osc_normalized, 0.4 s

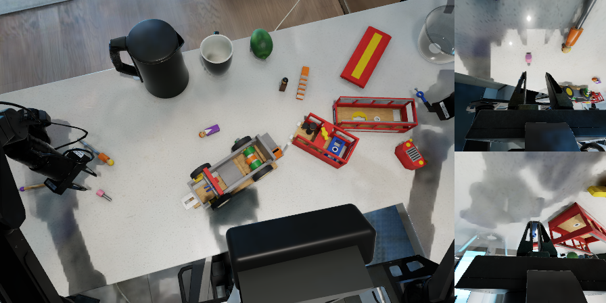R 399 -557 51, 26 9 -96, -29 96 1, 9. L 358 366 71, -22 -25 -94, 72 -70 1, 34. Camera 169 52 816, 26 -5 -96, -18 -98 0

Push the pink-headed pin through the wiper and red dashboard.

[0.000, 0.000, 0.000, 0.000, 0.000, 0.000, 1.00, -0.016, 0.057, -0.018, -0.004, 0.020, 0.007, 0.31]
